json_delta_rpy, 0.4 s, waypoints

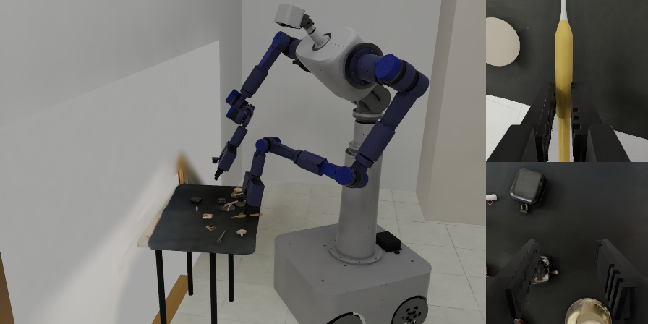R 438 -225 110, 44 -16 -88, -33 -94 0, 33. L 410 90 64, 20 -3 -98, -15 -99 0, 9. Camera 1007 1675 898, -32 -88 -34, -94 34 0

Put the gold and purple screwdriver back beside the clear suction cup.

{"right": {"position": {"x": -2.5, "y": 4.5, "z": -1.2}, "rotation": {"roll": 0.2, "pitch": 0.2, "yaw": 0.4}, "grip": 0.40}, "left": {"position": {"x": 13.0, "y": -7.4, "z": -4.2}, "rotation": {"roll": -0.3, "pitch": 0.6, "yaw": 23.1}, "grip": 0.03}}
